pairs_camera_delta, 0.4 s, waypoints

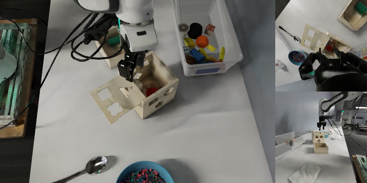R -8 -60 763, 0 57 82, 47 -72 51, 61. Camera 842, 0 -45 -89

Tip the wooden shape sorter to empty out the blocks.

position x=+11 y=-41 z=+20 rotation rx=+5.4 ry=-7.6 rz=-37.6 grip=-1
